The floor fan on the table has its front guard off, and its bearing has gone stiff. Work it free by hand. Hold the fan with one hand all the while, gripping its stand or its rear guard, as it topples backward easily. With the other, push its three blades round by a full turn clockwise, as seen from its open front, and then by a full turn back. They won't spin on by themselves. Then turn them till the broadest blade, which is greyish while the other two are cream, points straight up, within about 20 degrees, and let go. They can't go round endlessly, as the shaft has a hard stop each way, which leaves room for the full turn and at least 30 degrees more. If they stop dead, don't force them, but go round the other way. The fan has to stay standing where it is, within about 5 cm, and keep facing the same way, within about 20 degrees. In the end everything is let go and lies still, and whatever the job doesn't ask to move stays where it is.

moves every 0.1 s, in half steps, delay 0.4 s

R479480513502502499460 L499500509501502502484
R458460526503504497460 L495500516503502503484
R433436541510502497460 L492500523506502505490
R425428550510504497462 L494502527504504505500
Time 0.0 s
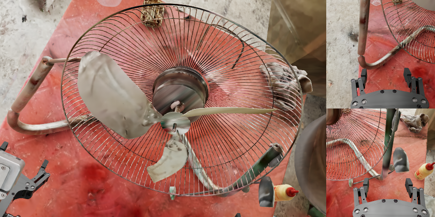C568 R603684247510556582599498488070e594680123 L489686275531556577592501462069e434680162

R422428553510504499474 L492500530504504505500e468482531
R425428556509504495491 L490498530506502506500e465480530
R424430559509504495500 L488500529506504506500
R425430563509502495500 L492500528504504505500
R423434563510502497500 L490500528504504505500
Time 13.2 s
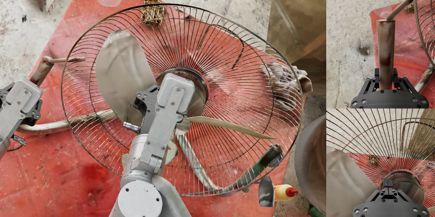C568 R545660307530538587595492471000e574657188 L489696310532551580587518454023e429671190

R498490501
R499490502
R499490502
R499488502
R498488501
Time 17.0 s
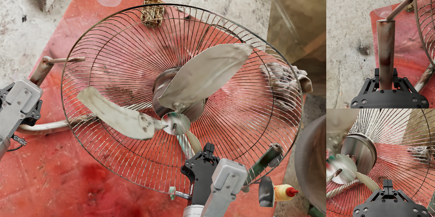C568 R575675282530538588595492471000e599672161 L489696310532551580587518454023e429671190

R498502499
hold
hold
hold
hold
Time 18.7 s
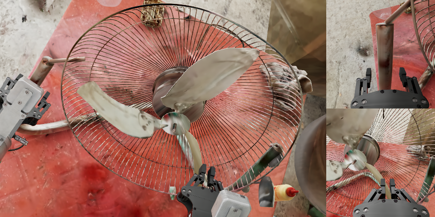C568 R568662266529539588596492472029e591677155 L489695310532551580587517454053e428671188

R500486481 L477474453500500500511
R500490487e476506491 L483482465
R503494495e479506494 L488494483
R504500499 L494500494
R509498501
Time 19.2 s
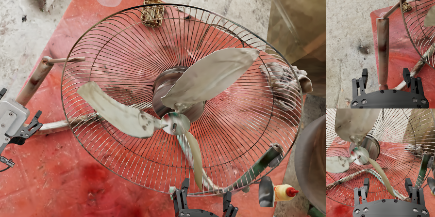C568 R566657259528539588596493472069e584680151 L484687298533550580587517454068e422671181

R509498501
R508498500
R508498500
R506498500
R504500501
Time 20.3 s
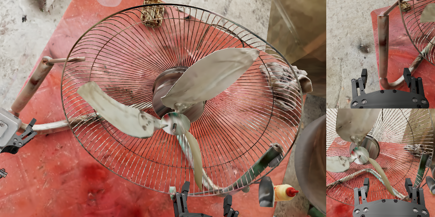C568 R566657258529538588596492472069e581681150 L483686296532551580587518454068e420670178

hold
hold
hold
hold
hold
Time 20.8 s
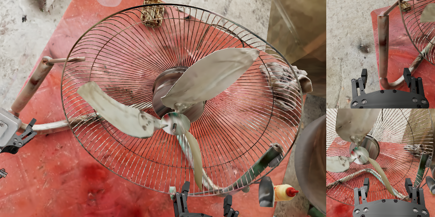C568 R566657258529538588596492472069e581681150 L483686296532551580587518454068e420670178

hold
hold
hold
hold
hold
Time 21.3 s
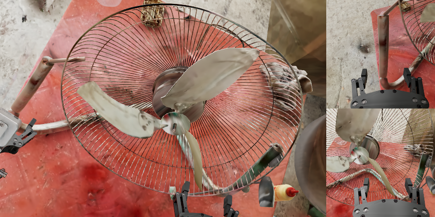C568 R566657258529538588596492472069e581681150 L483686296532551580587518454068e420670178

done
